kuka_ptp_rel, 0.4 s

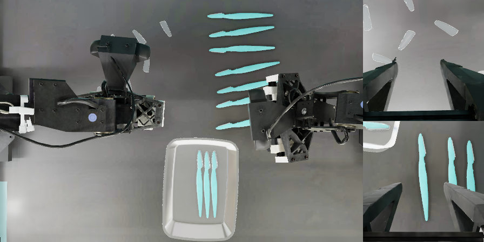R joints -4 -15 47 10 32 -17, 0 -142 117, -6 46 -89, 99 12 0, 40. L joints 0 5 20 6 66 -88, 20 114 113, 9 1 -100, -7 -100 -2, 44. Camera -12 -9 870, 1 2 -100, 1 -100 -2

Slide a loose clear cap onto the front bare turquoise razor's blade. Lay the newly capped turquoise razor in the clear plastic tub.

R: PTP_REL {A1 0.15, A2 6.01, A3 -0.99, A4 -0.59, A5 -1.19, A6 -0.61}
R: GRIP(34.9)
L: PTP_REL {A1 4.88, A2 2.05, A3 0.69, A4 -7.91, A5 -2.92, A6 -6.46}
L: GRIP(41.2)
